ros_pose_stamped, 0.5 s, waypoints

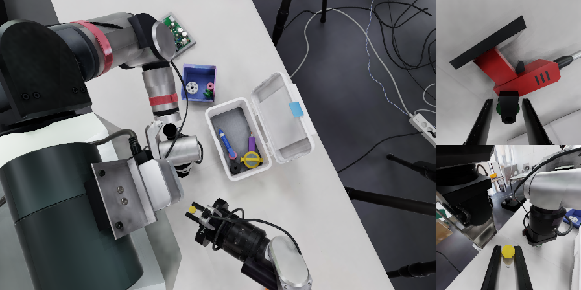R 96 -61 225, -60 73 -33, 80 56 -20, 18. L 115 95 30, -1 0 -100, 67 75 -1, 46. Camera 182 -23 918, 6 14 -99, 91 -40 0
right_pose: {position: {x: 0.0958, y: -0.0611, z: 0.2247}, orientation: {x: -0.427, y: -0.695, z: -0.190, w: 0.546}}
right_gripper: {position: 0.0178}
left_pose: {position: {x: 0.1147, y: 0.0951, z: 0.0300}, orientation: {x: -0.357, y: -0.934, z: 0.002, w: 0.005}}
left_gripper: {position: 0.0458}

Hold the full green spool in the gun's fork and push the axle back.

right_pose: {position: {x: 0.0959, y: -0.0610, z: 0.2245}, orientation: {x: -0.427, y: -0.695, z: -0.190, w: 0.547}}
right_gripper: {position: 0.0000}
left_pose: {position: {x: 0.1162, y: 0.0950, z: 0.0618}, orientation: {x: -0.355, y: -0.935, z: 0.001, w: 0.004}}
left_gripper: {position: 0.0456}
